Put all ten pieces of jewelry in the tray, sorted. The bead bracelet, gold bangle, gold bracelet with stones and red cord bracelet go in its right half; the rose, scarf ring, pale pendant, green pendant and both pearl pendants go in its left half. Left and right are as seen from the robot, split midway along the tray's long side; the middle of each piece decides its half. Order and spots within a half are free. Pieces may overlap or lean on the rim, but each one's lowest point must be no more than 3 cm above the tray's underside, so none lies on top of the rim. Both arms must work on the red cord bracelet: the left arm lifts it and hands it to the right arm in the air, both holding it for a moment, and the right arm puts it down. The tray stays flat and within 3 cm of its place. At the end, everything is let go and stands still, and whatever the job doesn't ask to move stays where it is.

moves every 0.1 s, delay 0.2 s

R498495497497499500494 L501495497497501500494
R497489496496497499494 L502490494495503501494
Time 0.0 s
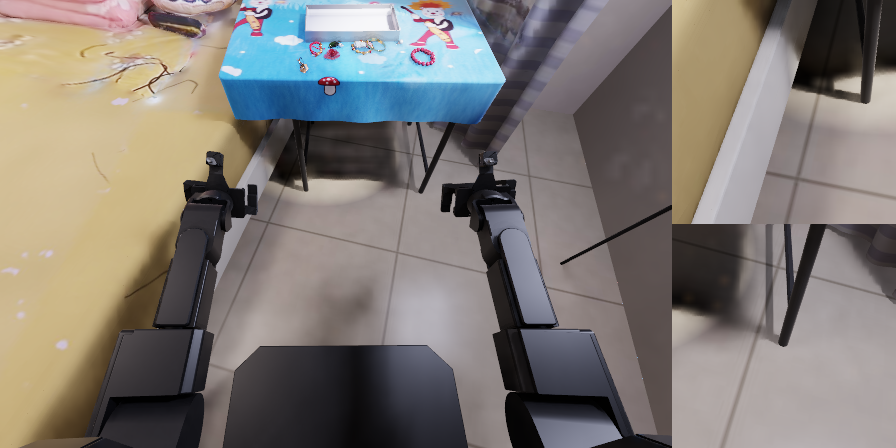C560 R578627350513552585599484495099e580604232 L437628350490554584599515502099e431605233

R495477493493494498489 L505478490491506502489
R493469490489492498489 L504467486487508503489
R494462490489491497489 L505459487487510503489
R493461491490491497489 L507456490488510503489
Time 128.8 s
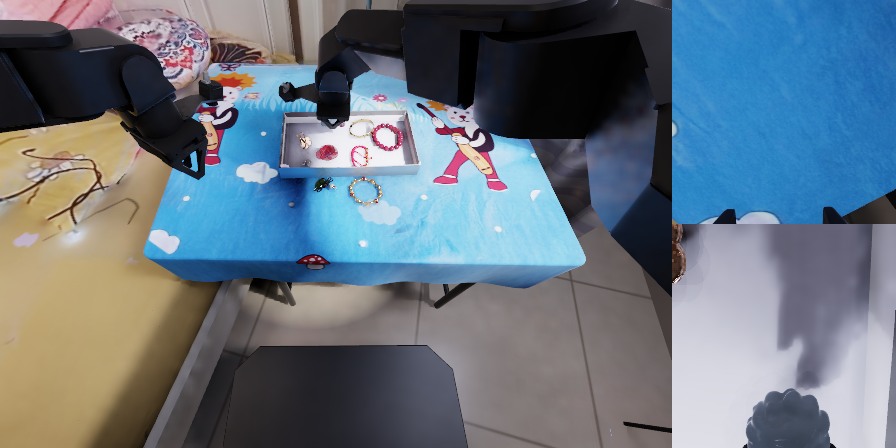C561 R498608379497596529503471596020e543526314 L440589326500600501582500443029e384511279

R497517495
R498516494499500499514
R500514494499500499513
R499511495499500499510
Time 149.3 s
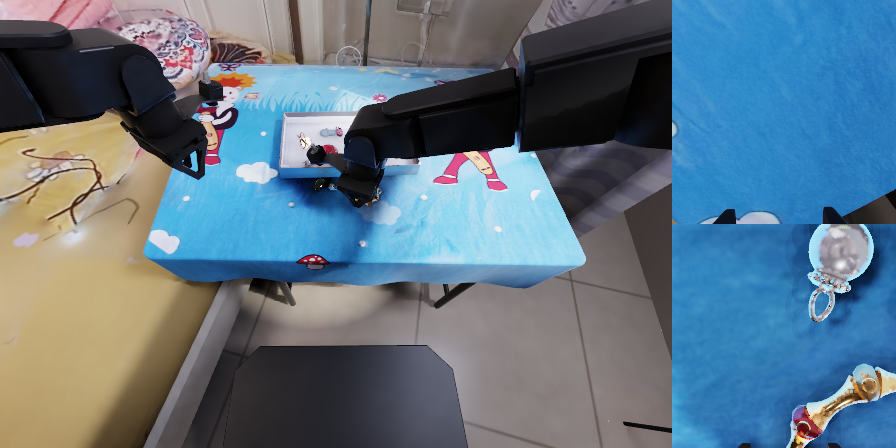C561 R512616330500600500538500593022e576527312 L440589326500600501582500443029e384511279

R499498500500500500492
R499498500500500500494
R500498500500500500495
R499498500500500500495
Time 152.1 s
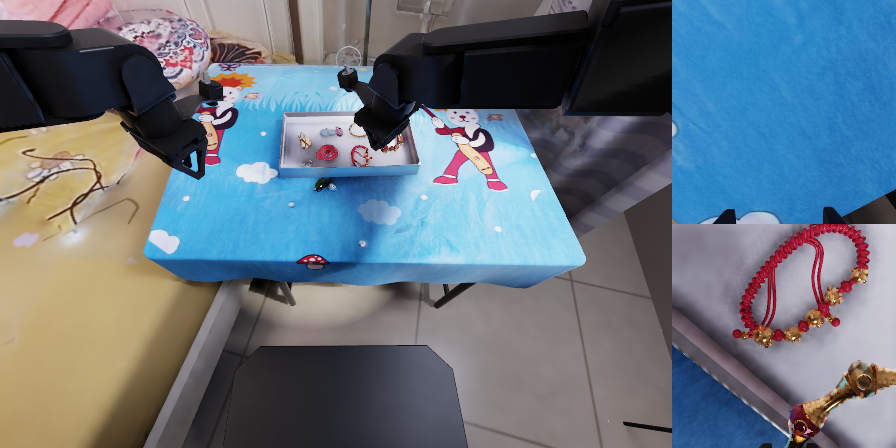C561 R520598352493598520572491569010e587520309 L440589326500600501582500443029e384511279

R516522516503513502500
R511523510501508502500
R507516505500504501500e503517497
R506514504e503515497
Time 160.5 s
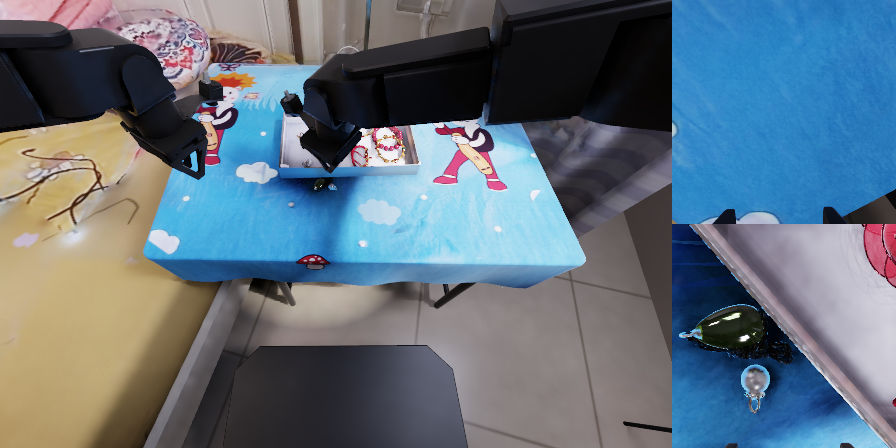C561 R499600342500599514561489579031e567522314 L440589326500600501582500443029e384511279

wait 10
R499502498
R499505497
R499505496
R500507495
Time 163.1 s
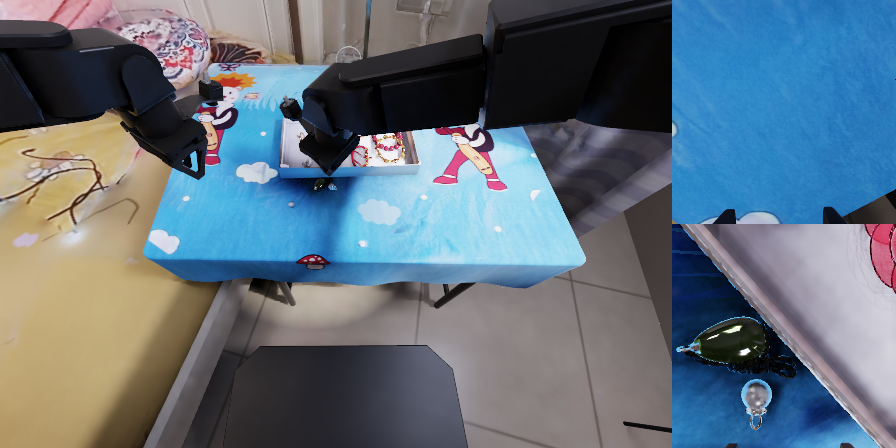C561 R498603341500599515560488579031e566523314 L440589326500600501582500443029e384511279

R501516496
R501516496
R501516495
R501516495
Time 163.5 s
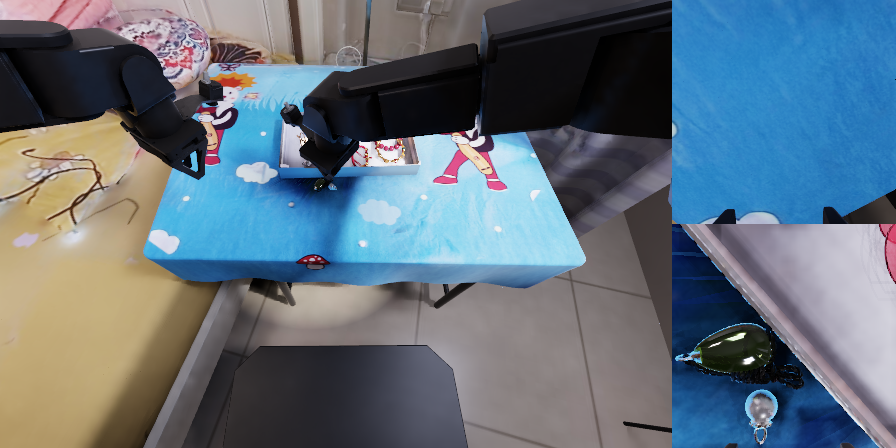C561 R498606341500599515561488579031e565525314 L440589326500600501582500443029e384511279

R501516495
R501516495
R501516495
R501515495
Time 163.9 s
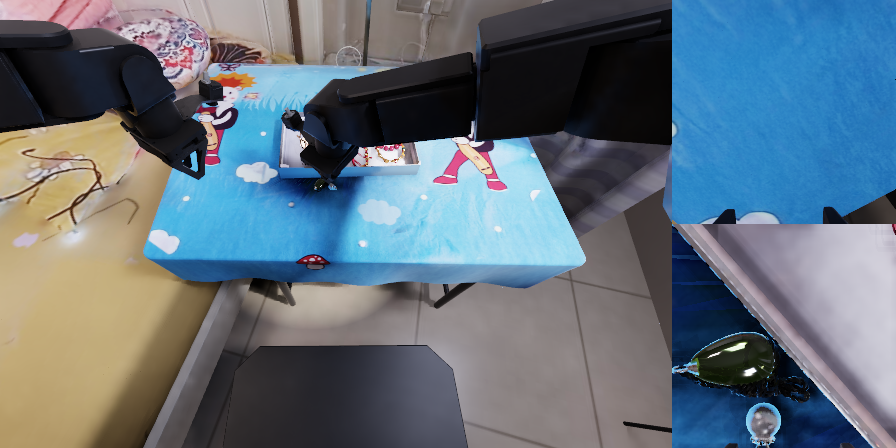C561 R498609341500599515561488579031e565526314 L440589326500600501582500443029e384511279

R501515495
R501515495
R501515495
R501515495
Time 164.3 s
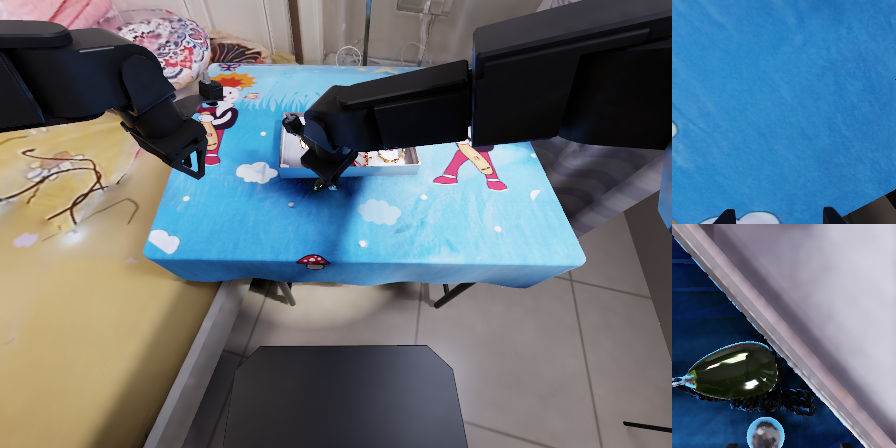C561 R498611341500599515561488579031e564528314 L440589326500600501582500443029e384511279

R501514495
R501514495
R501514495
R501514495
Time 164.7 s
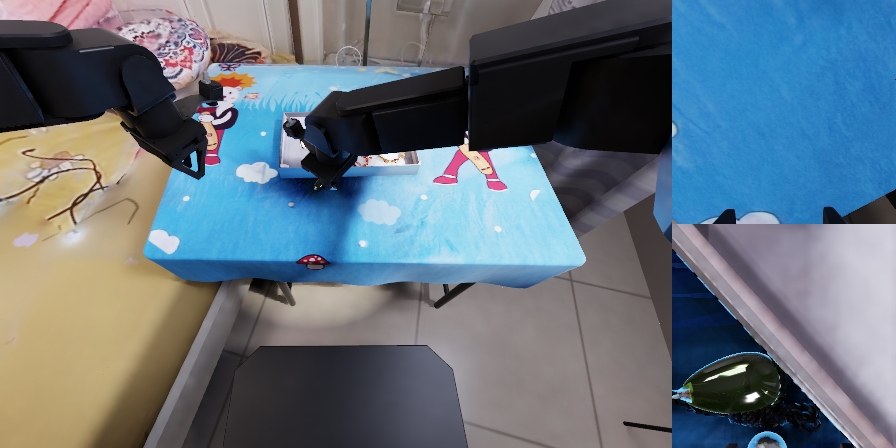C561 R498613341500599515561488579031e564529314 L440589326500600501582500443029e384511279

R501514495
R501514495
R501512495
R501511494
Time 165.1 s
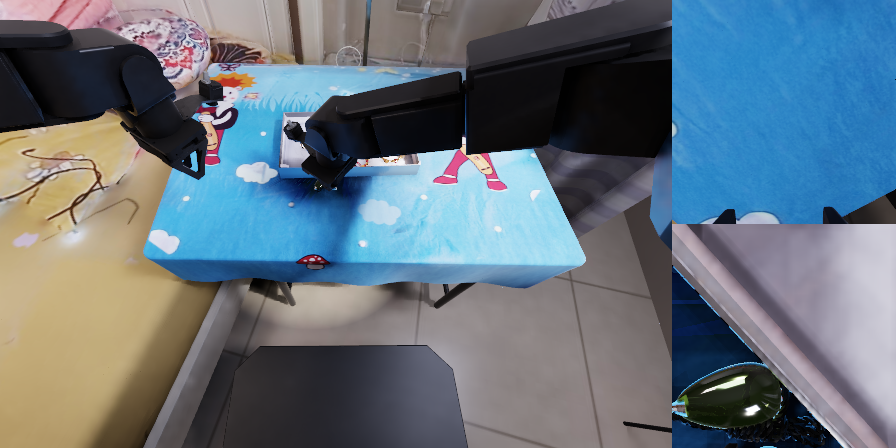C561 R498615341500599515561488579031e563530314 L440589326500600501582500443029e384511279

R501509495
R501509495
R501507495
R500500500500500500500
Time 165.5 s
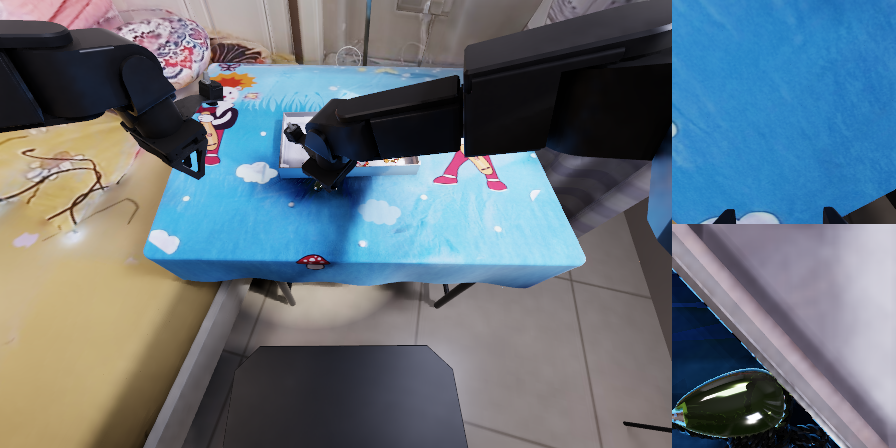C561 R498616341500599515560488579031e563531314 L440589326500600501582500443029e384511279

hold
R500499500
hold
R500499500500500500494
R499499500500500500494
R499500500500500500489
R499500500500500500489
R500500500500500500489
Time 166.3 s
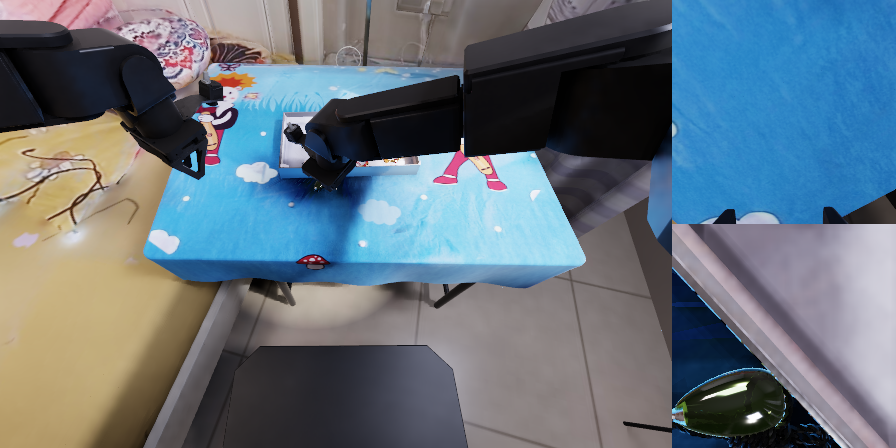C561 R498616340500599515560488579023e563531314 L440589326500600501582500443029e384511279

R500499501500500500491
R500500500500500500493
R500500500500500500494
R500500500500500500495
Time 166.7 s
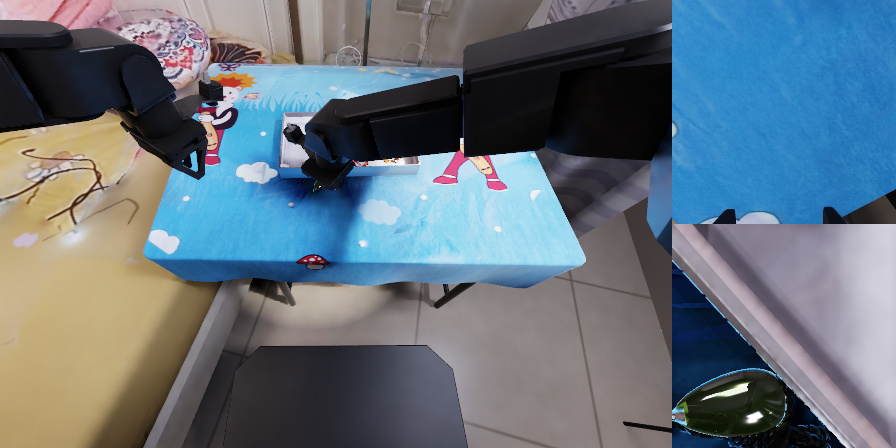C561 R498616340500599515560488579011e563531314 L440589326500600501582500443029e384511279

R500499501500500500495
R500500501500500500504
R500500500
hold
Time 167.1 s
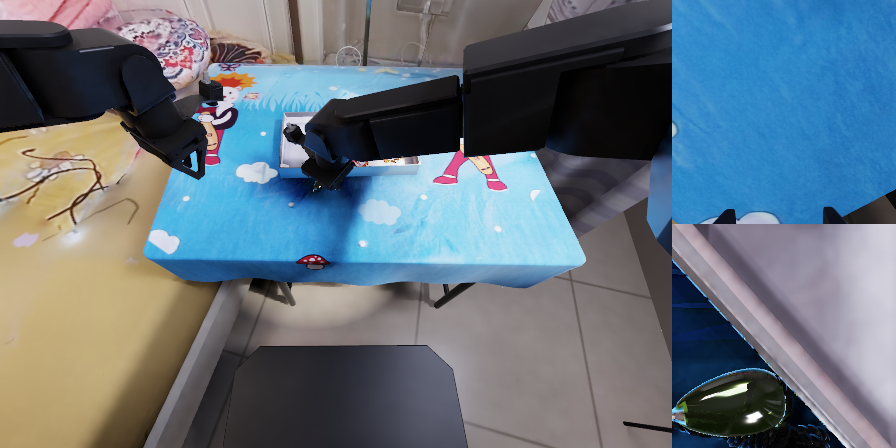C561 R498616340500599515560488579011e563531314 L440589326500600501582500443029e384511279

hold
R500495500
R500490500
R500479500
R500469501
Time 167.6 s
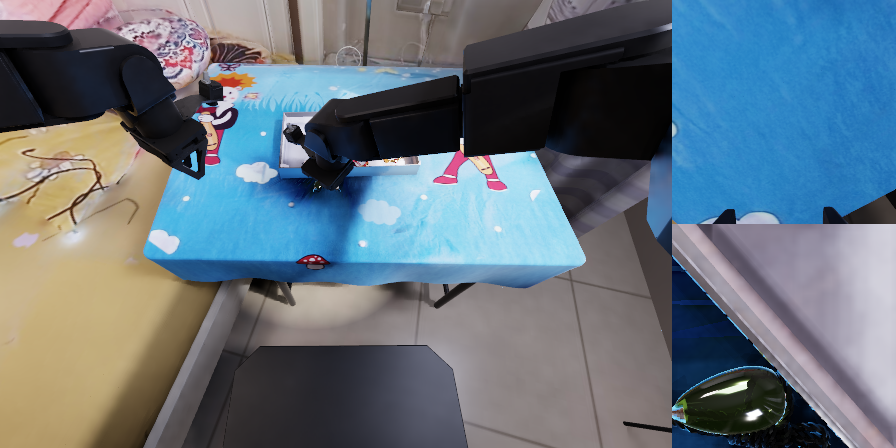C561 R498616340501599514560488579011e563530314 L440589326500600501582500443029e384511279

R496464503
R496466505501498503500
R494474508500496502500
R492477512500495501500
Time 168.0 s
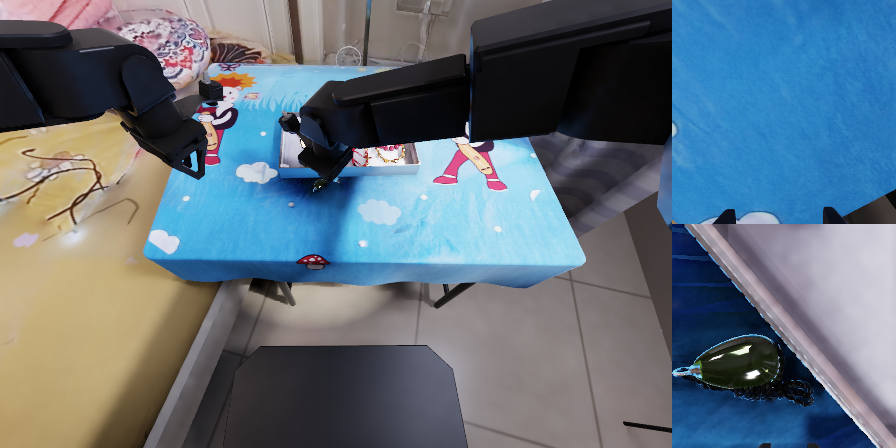C561 R497607341501599515559487580011e563525314 L440589326500600501582500443029e384511279

R485481520501495501500
R480483526502495501500
R476488528501495501500
R476491530501495501500
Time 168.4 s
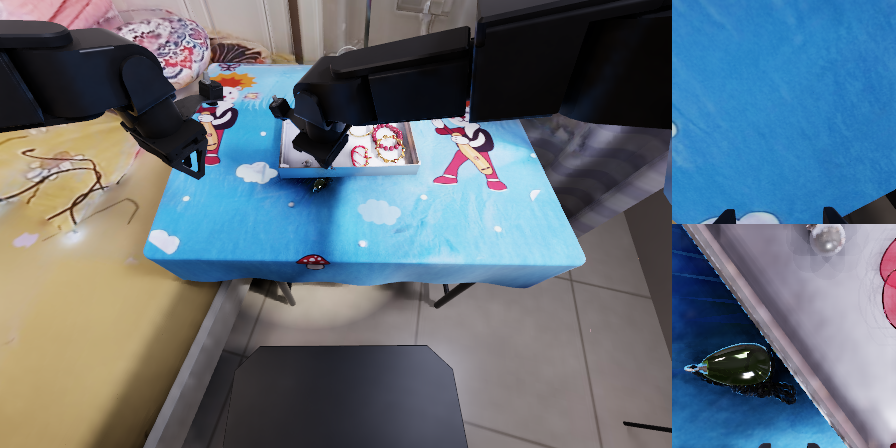C561 R493602345500599513550489586011e560522315 L440589326500600501582500443029e384511279

R479496532501497501500
R481500531501497501500
R485507525501497501500
R490512520501498501500
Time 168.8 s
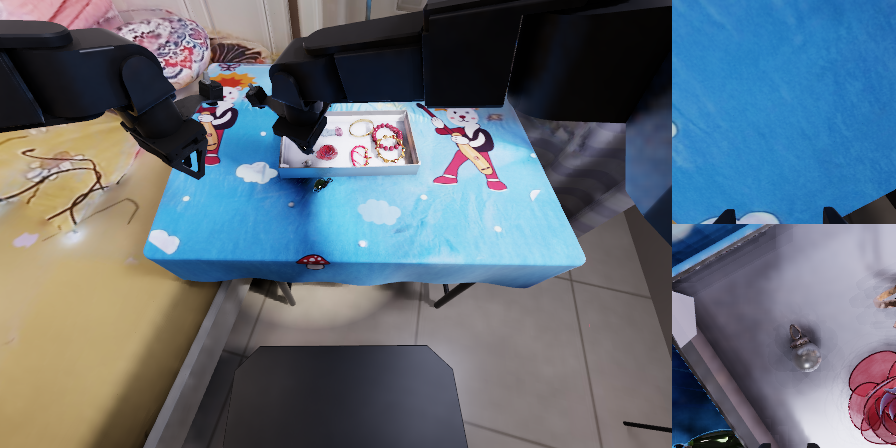C561 R483601354498599513540489591011e549522314 L440589326500600501582500443029e384511279

R496521512
R500527506498501500500
R502523501e495521498
R502517501e499518498
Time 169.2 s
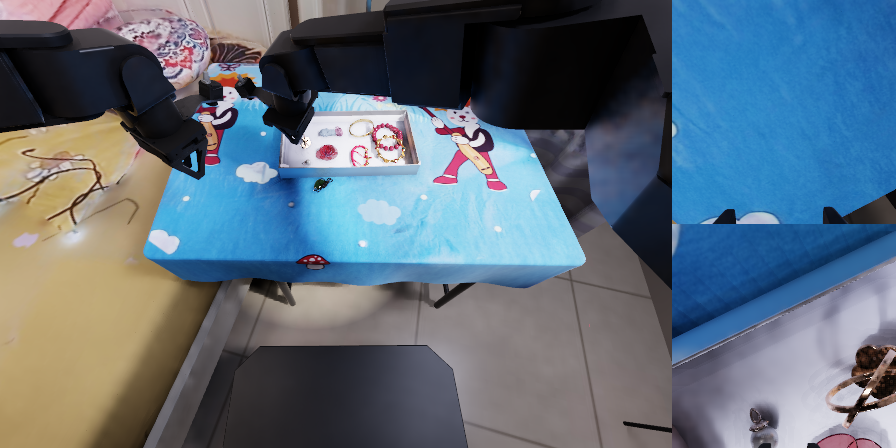C561 R479605359495599514537489592011e541524313 L440589326500600501582500443029e384511279

R499514498
R499513498
R499512498
R499512497
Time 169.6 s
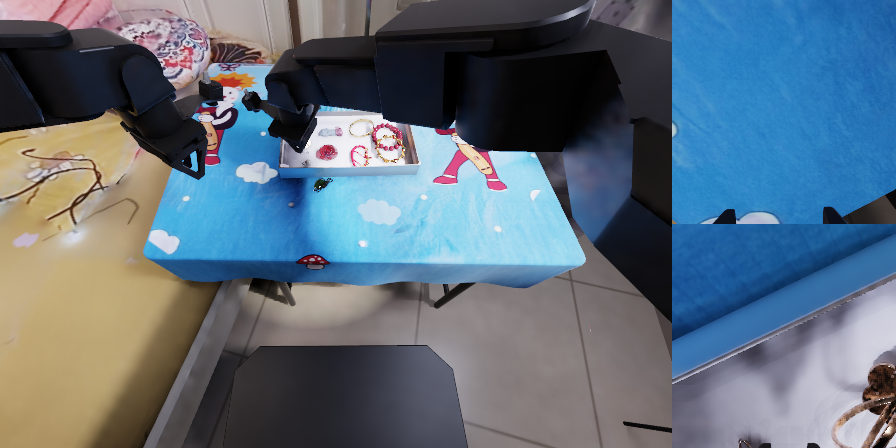C561 R480610360497599514538488592011e540529313 L440589326500600501582500443029e384511279

R500510497
R500510497
R500511497
R500511497
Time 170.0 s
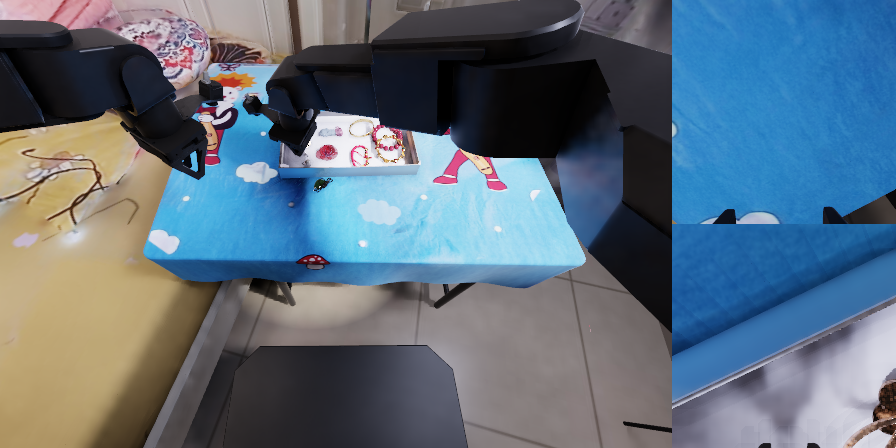C561 R479612360496599514538489592011e539531312 L440589326500600501582500443029e384511279

R500508497499500500514
R500506497500500500512
R500505498500500500510
R500505496
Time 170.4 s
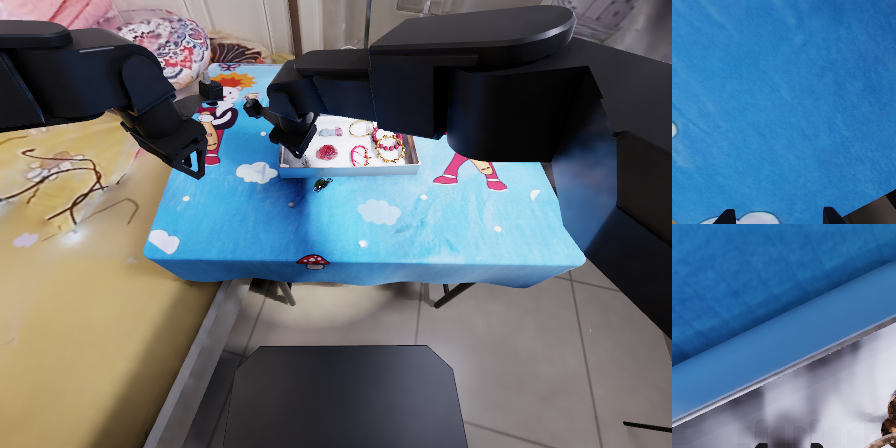C561 R479613360495599514538489592021e538531312 L440589326500600501582500443029e384511279

R500505496
R500505496
R500505496
R500505496
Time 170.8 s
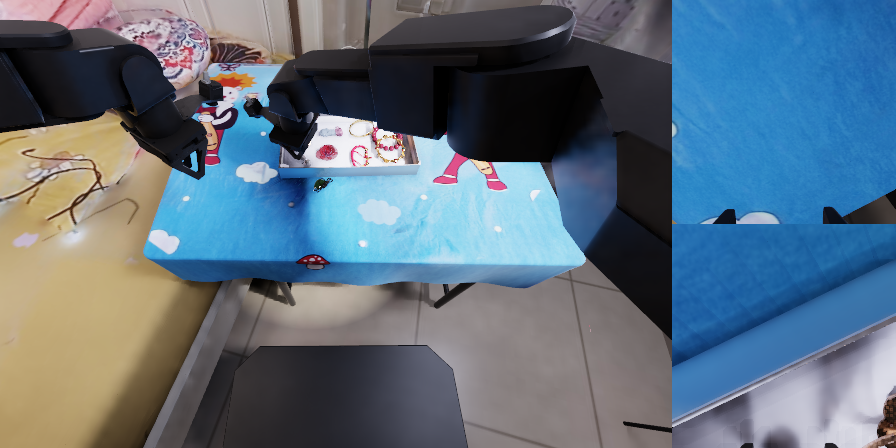C561 R479613360495599514538489592021e538532312 L440589326500600501582500443029e384511279

R500505496
R500505496
R500503497
hold
hold
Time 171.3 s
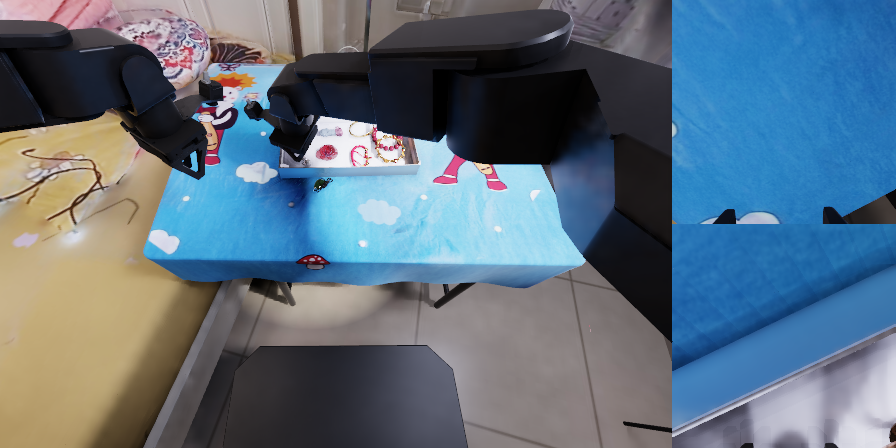C561 R479615360496599513538489592021e538532312 L440589326500600501582500443029e384511279

hold
R501494501
R501489501
R499474500500500500508
R499461501500500501508
R499464506501499502505 Le503491502
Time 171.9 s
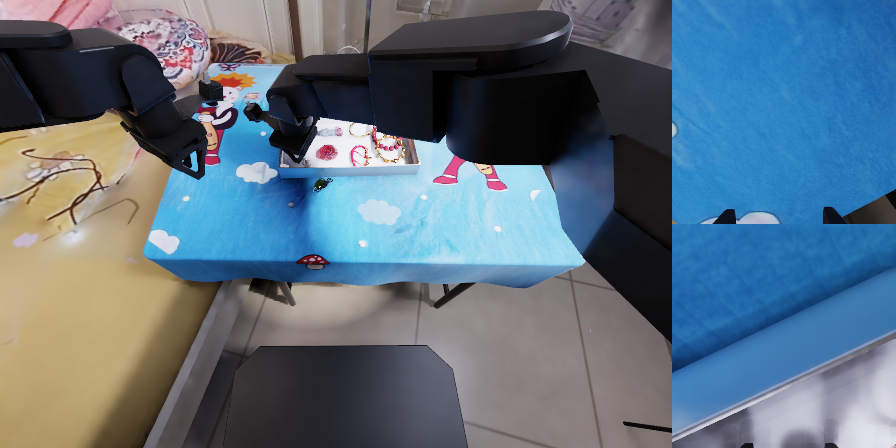C561 R479614357498599512538490592024e539531312 L440589326500600501582500443029e384511279

R501464509502501502500 Le503490503
R503468502500503501500e515488503 L499497500
R507467499500505502500e522487504 L501498500
R511466501500506503500 L502499500
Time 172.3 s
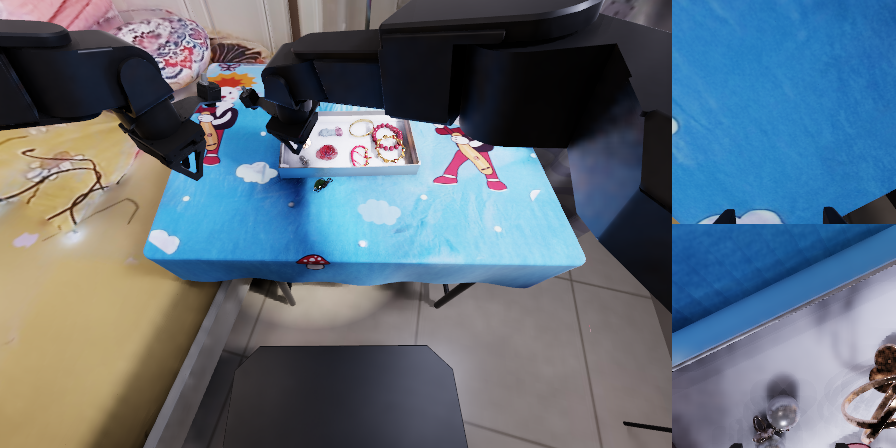C561 R480606358499599511539490592028e542527313 L439589326500600501583500444029e385509279

R519471497500506501500 L502499500
R521475495500507502500 L502499500
R526479490499505502500 L502499500e504491503
R530481489499505502500 L502499500e504490504
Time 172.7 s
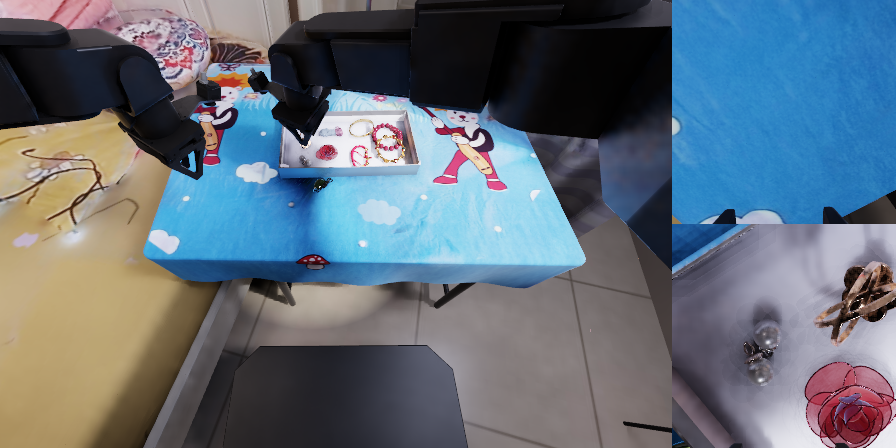C561 R488598356500600510549492587028e553524314 L439589326500600501583500444029e385509279

R520483493500503502500 L500498501
R520485493500502502500e524481498
R524485490500503502500e527479497
R535484489502502499500
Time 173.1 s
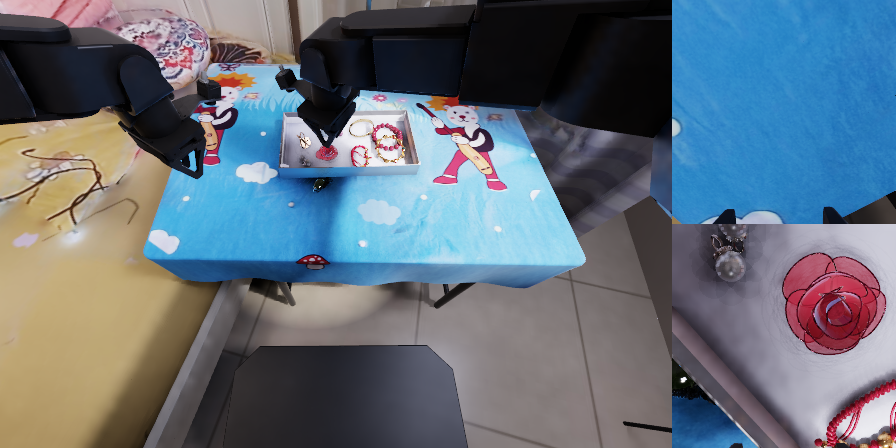C561 R497596352498600506556496582028e566522314 L440589326500600501583501444029e386507280

R528490495
R525492492500502500500
R525490489500503500500
R534489486500503500500
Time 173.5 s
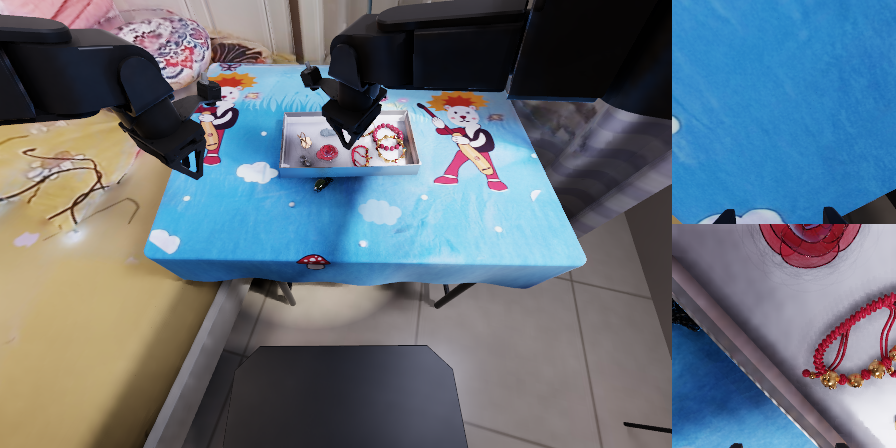C561 R508594349499600507560495580028e576519312 L440589326500600501583500444029e386507280

R529489494500503500500e525482492
R526489493500503500500e522481492
R528487492501503500500
R534488487500503501500
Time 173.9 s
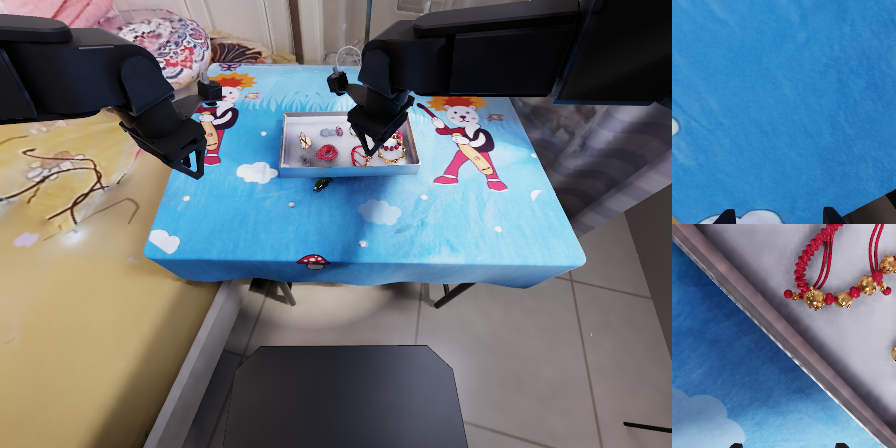C561 R519594345500600505564496577028e586517310 L440589326500600501583500444029e386507280

R530491492500503500500
R525490492501503500500
R526489490501503500500
R535489487500503501500
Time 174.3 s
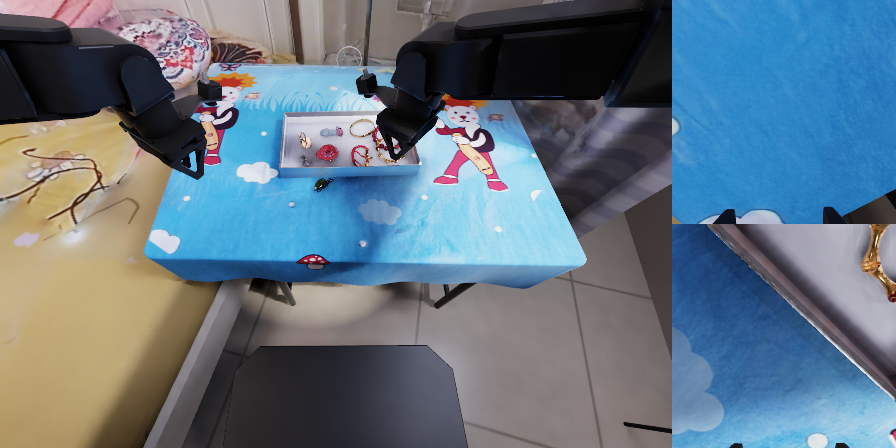C561 R530593341500600504568497573028e596515305 L440589326500600501583500444029e386507280

R530490493500504500500
R527490493500504500500e521485486
R525489490500503501500e521484485
R534488488501503500500
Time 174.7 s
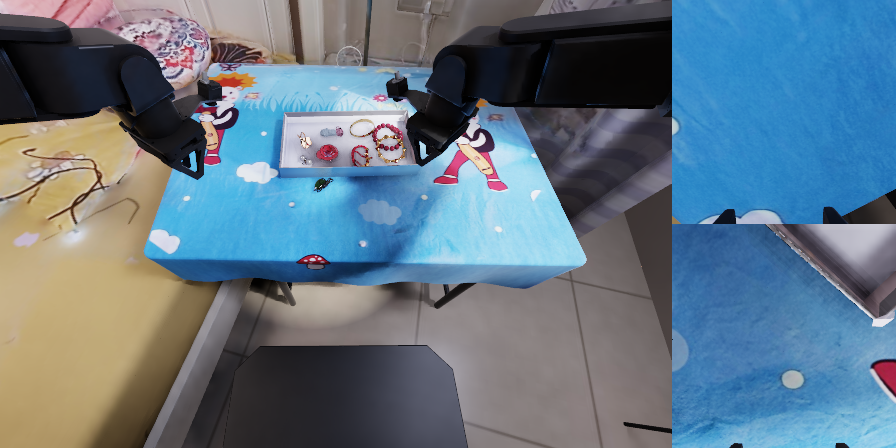C561 R541593337500600503571498570028e605513301 L440589326500600501583500444029e386507280

R529490492501504500500
R526491491500503500500
R526490490500503501500
R535489489500505501500
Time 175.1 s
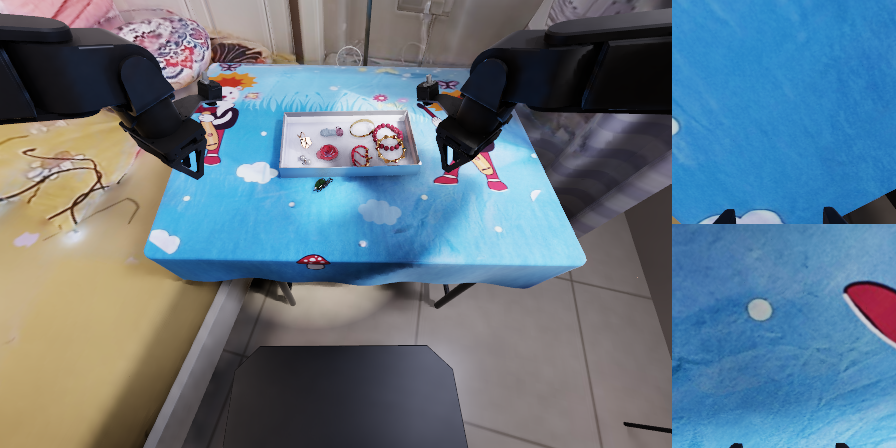C561 R553592332501600501575499566028e614510293 L440589326500600501583500444029e386507280

R526491494501504500500
R522490494501504500500
R523490491500504500500
R524490492500505500500
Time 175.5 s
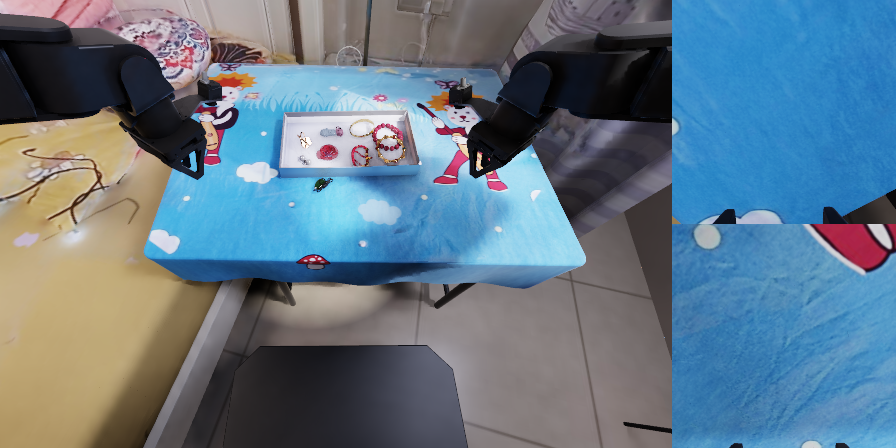C561 R563591328500600500579500562028e621510286 L440589326500600501583500444029e386507280

R520491495500505500500
R506491499 L506500502501499500520
R500491501 L511500503501497500520
R499492501 L525502506502496499512
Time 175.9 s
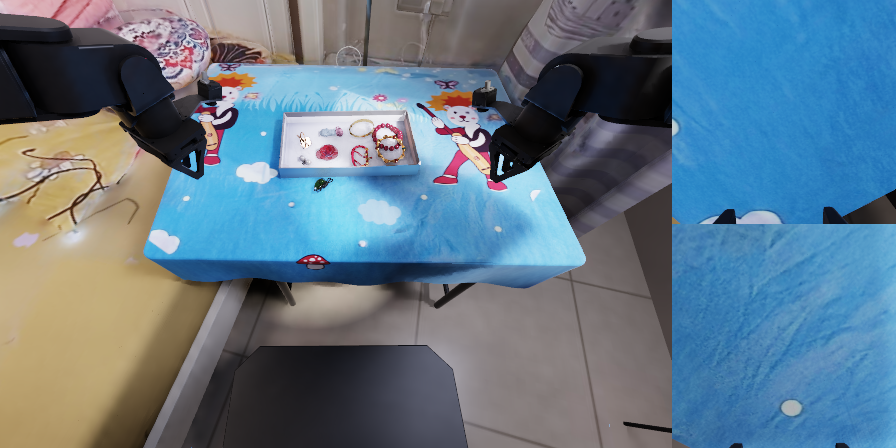C561 R571591326501600499582500557028e625509282 L440589326500600501584501445036e387507281

R499492501e499489500 L536504508504495499500
R499492501e499489500 L531503503502498498500
R499491503 L532506500501499498500
R498493502 L532506505502495499500
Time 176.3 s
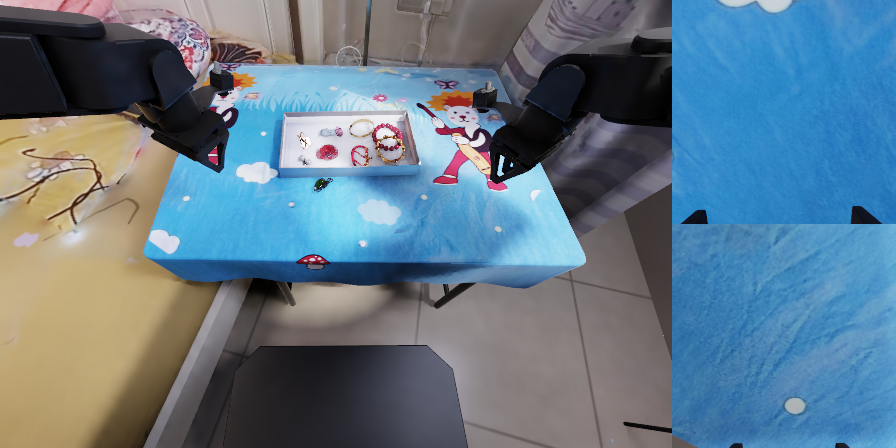C561 R571591325501600498582500557028e625508282 L449589330500600506587503451048e392508287

R498493502 L542507506502497499500
R498493502 L530505504
R498493502 L526505504501498498500
R498493502 L528506507502494499500
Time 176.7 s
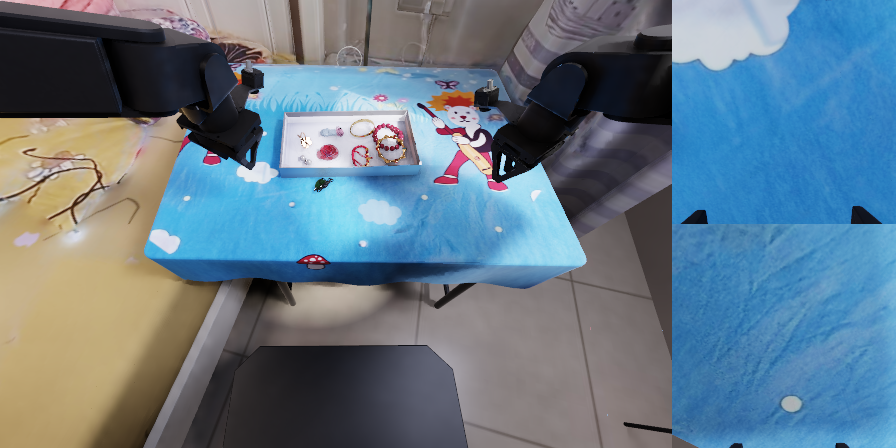C561 R571590325501600498582500557028e625507282 L462590333500600510589504455048e401510295

R498493502 L541507508502495499500
R498494501 L530506505
R499497500 L525506507501497498500e518516511
L526507511502493499500e521519512
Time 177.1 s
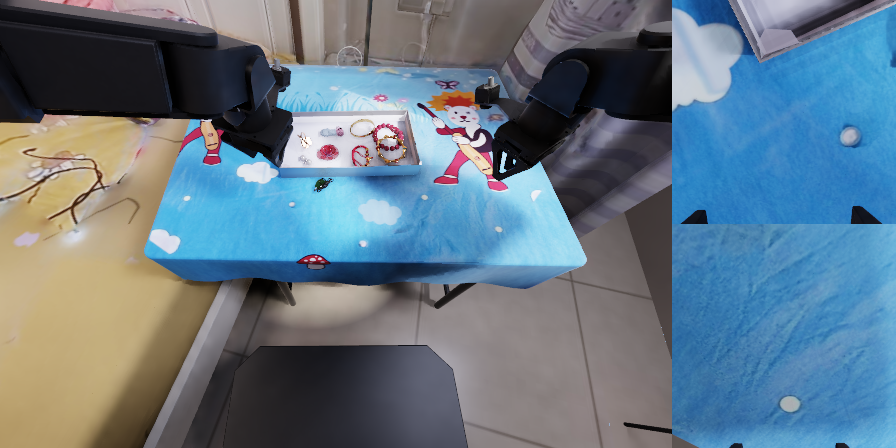C561 R571589326501600499582499557028e625507282 L473591335500599513592505461048e410514302

L535508511503494498500
L536508509503495498500
L526508509503494499500
L521509508503494499500
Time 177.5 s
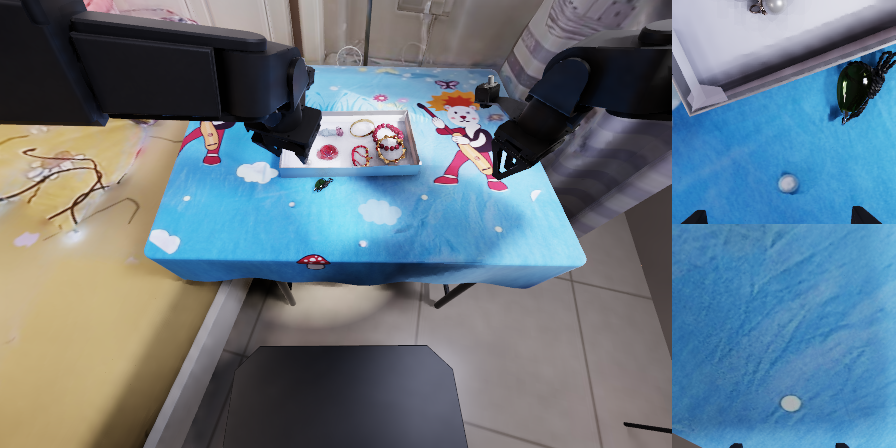C561 R571589326501600499582499557028e625506282 L483592339501599517595505470048e418518306

L514506504502497499500
L511507504502497499500
L509508505503495500500
L511510503502496499500
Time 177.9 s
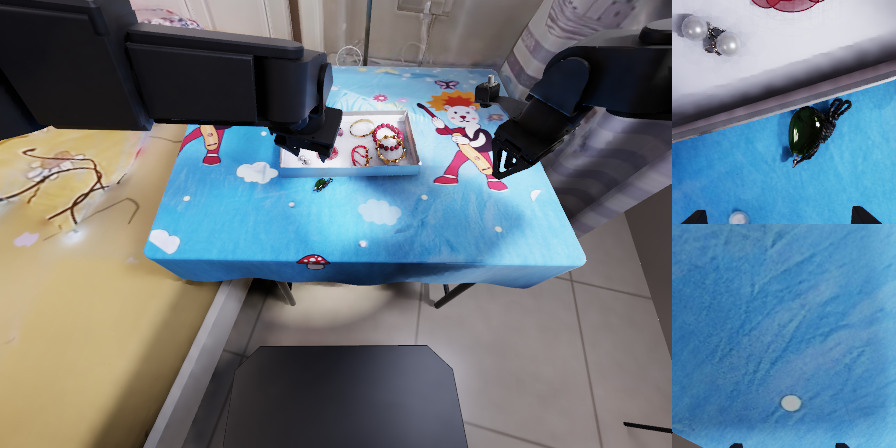C561 R571589326501600500582499557028e625506282 L489594341500598520597505476048e425522309

L511509502501497499500
L506507504502497499500
L506507504502497499500
L505509501501497499500
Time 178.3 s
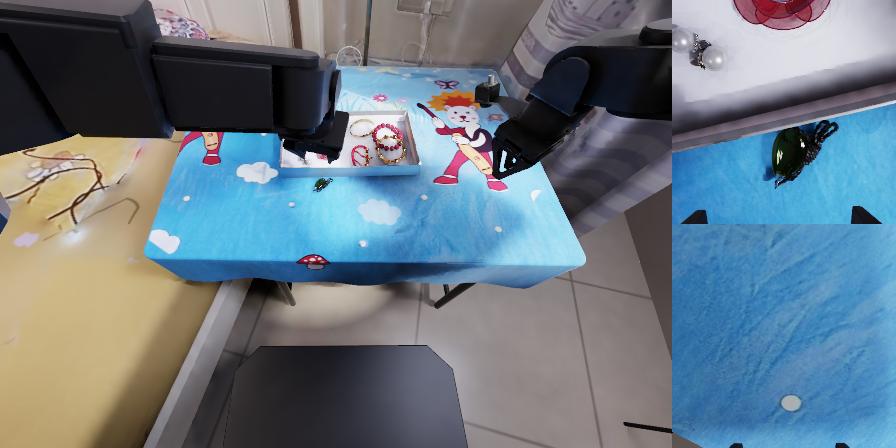C561 R571589326501600500582499557028e625506282 L492596342499597523598505481048e428525310

L504510501501497500500
L503507501
L503504501
L501503502
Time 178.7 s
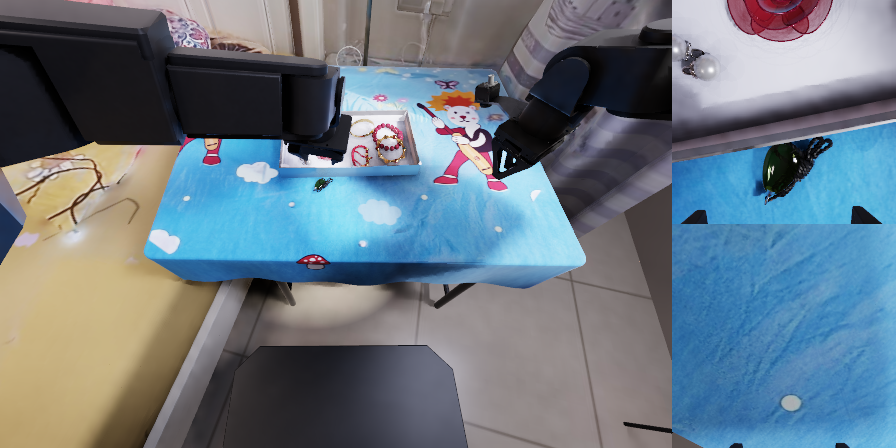C561 R571589326501600500582499557028e625506282 L493598342498597523599505484048e430527310

L501502501
L501502500
L502501500
L502502500
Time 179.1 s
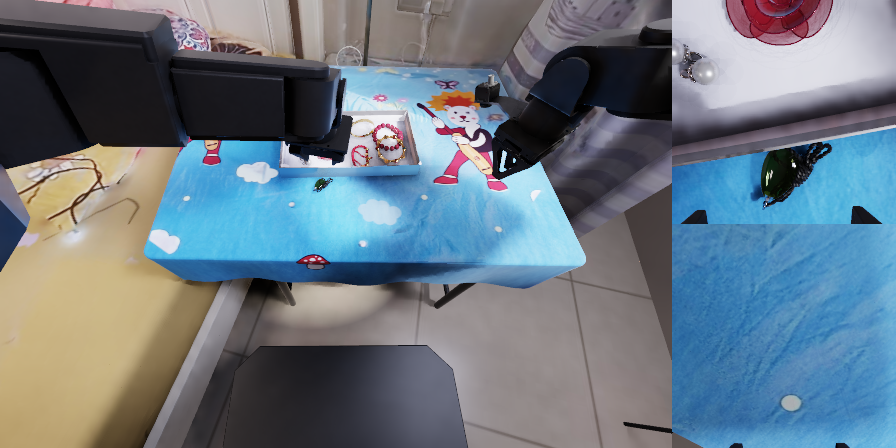C561 R571589326501600500582499557028e625506282 L493599342498597524599505484048e430528310

L502501500
hold
hold
hold
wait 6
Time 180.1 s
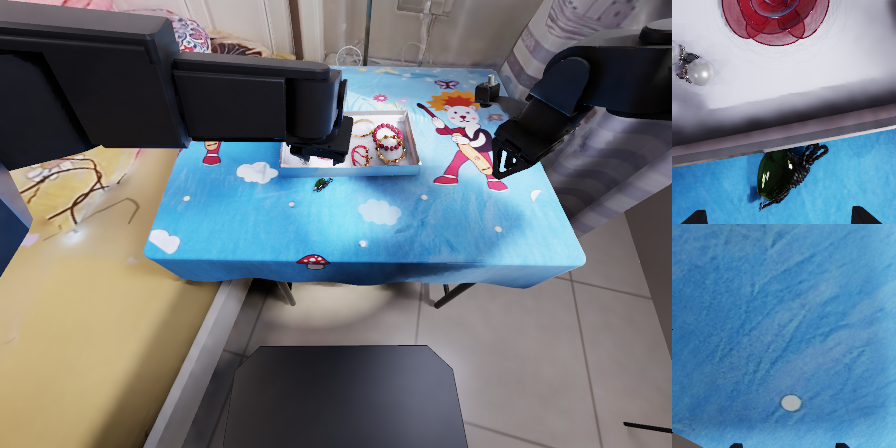C561 R571589326501600500582499557028e625506282 L493599342499597524599505485048e430529310

L500505498
L501511495
L501522493
L501526494
L499524496
L499519499
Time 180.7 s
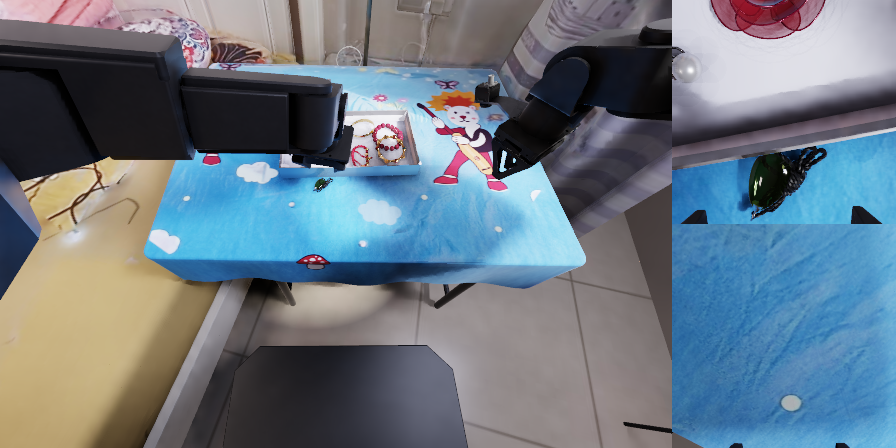C561 R571589326501600500582499557028e625506282 L494606341499597524599505485048e431533310

L499515501
L499514500
L498512499
L499509500
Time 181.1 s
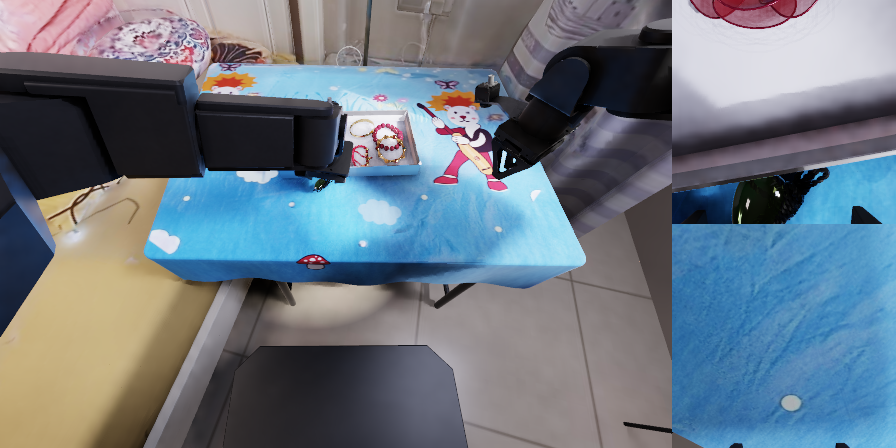C561 R571589326501600500582499557028e625506282 L494612341499597524599505485048e431538309

L499507500
L499507500
L499507499
L499507499
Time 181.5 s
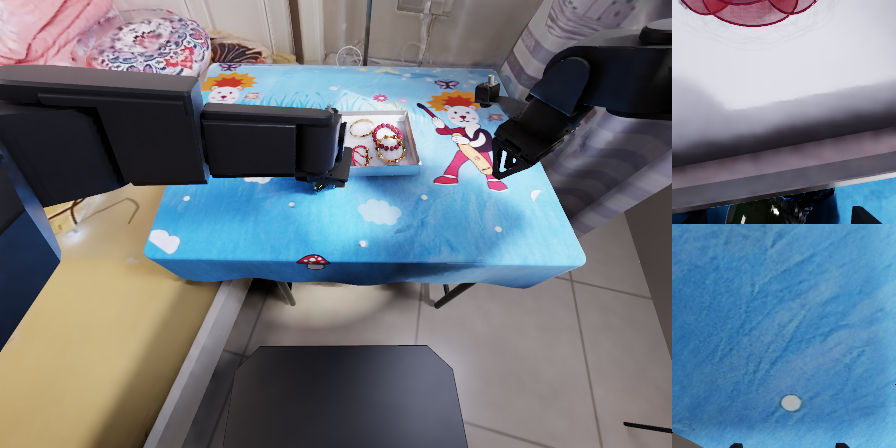C561 R571589326501600500582499557028e625506282 L494615341499597524599505485048e432541308

L500506500
L500505500500501500494
L499505500500500500494
L498505500500500501489
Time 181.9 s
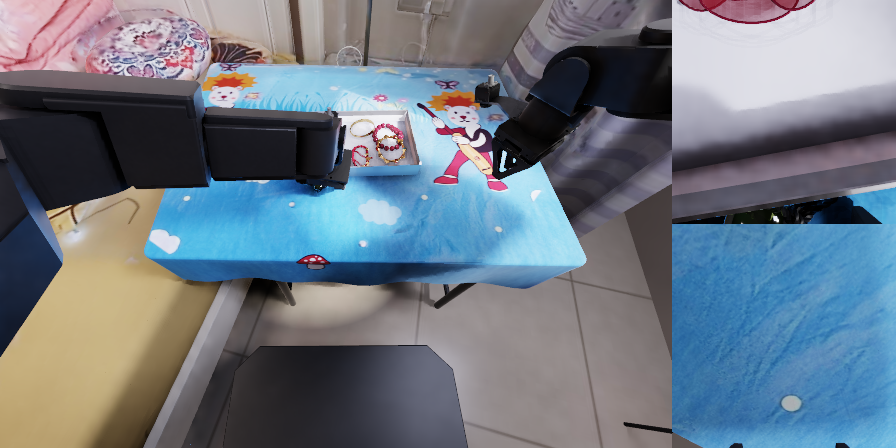C561 R571589326501600500582499558028e625506282 L494616341500597524599504484046e432542308

L497505500500499501489
L495504500500499501489
L493504500500499501489
L494504500499499501489
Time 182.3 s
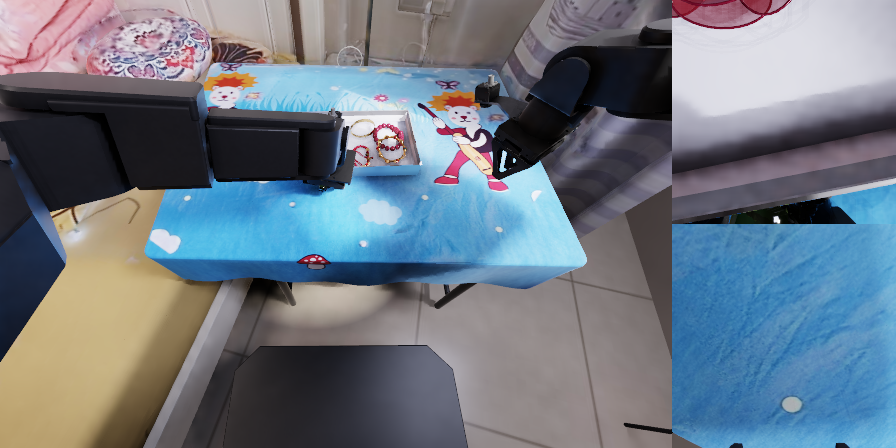C561 R571589326501600500582499557028e625506282 L496616341501597525599503483030e433542308

L493504499499499501489
L493504500499499501489
L493504500500499501494
L493504500500498501494
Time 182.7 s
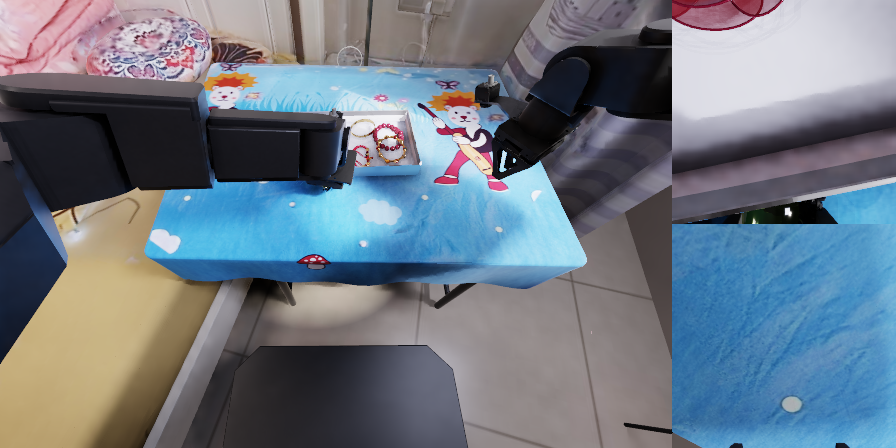C561 R571589326501600500582499557028e625506282 L496616341501597525598503483023e433542308

L493504499499499501494
L493504499499499501505
L493504499
L493504500
